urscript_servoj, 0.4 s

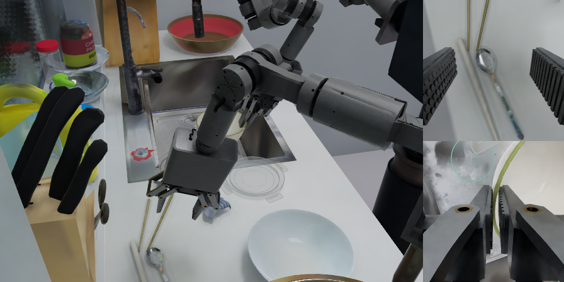R joints -11 92 47 -86 45 127 -10, 436 -89 104, 34 -22 -91, 93 -3 36, 4. L joints -9 57 -10 -65 -105 70 53, 644 214 134, 22 -29 -93, -95 16 -28, 59. Camera 684 747 676, -15 -79 -59, -98 19 0
servoj([-0.1999, 1.6042, 0.8211, -1.5090, 0.7852, 2.2081, -0.1799]) # right
rq_move(242) # right
servoj([-0.1556, 1.0028, -0.1672, -1.1350, -1.8365, 1.2282, 0.9245]) # left
rq_move(69) # left

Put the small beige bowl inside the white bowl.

servoj([-0.0791, 1.7112, 0.8145, -1.4042, 0.7902, 2.0449, -0.5656]) # right
rq_move(255) # right
rq_move(65) # left
